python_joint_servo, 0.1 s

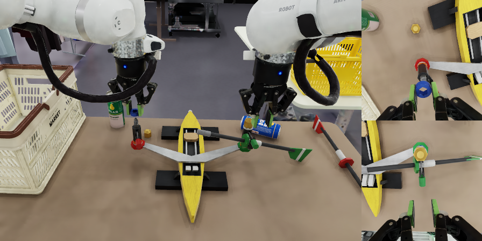R joints 10 -5 11 -118 1 114 17, 490 -208 195, -1 0 -100, 10 -100 0, 33. L joints -23 14 -3 -97 1 112 -14, 574 130 168, 0 0 -100, -19 -98 0, 27. Camera -93 -8 585, 83 1 -56, 2 -100 2
right.servo_j([0.175, -0.090, 0.199, -2.067, 0.023, 1.987, 0.288])
right.gripper.move(0.033)
left.servo_j([-0.405, 0.252, -0.046, -1.690, 0.011, 1.963, -0.244])
left.gripper.move(0.027)

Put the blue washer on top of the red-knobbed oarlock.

right.gripper.move(0.032)
left.servo_j([-0.410, 0.245, -0.048, -1.708, 0.012, 1.977, -0.252])
left.gripper.move(0.000)
